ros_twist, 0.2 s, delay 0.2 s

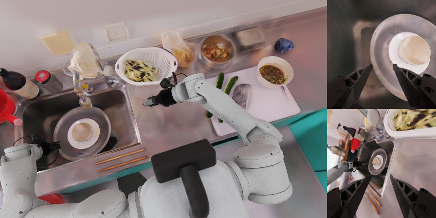R 405 15 328, 24 75 -62, 26 -66 -70, 52. L 413 538 114, 37 -13 -92, -8 -99 11, 58. Camera 30 52 1140, 37 -11 -92, -29 -96 0

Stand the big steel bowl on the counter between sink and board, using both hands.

right_twist: {linear: {x: 0.033, y: 0.231, z: -0.153}, angular: {x: -0.91, y: -0.04, z: 0.12}}
right_gripper: {position: 0.053}
left_twist: {linear: {x: -0.003, y: 0.002, z: 0.002}, angular: {x: 0.00, y: 0.00, z: 0.00}}
left_gripper: {position: 0.056}
